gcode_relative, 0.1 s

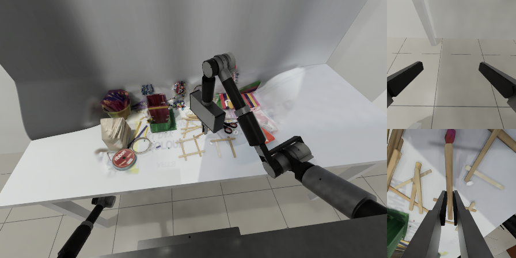R 579 -108 52, 0 0 -100, -88 -47 0, 7. L 654 411 -385, 75 0 -66, 0 -100 1, 82. Base. Head -7 50. Camera 143 -9 611, 63 -7 -78, -12 -99 0

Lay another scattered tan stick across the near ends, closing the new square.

T1 G91 G1 X-4.6 Y-4.5 Z-0.3 A0.0 B0.0 C-1.0 S0.0
